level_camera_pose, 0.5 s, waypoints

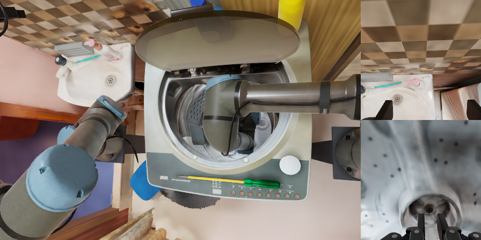R -178 1427 117, 7 99 -15, 90 0 43, 19. L -705 446 393, 2 89 46, 100 0 -6, 88. Camera 856, -35 93 12, 93 36 0
R456857279507599485590500543019 L324612348502589546600500494088

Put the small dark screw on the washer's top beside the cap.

R455862279507599485590500543019
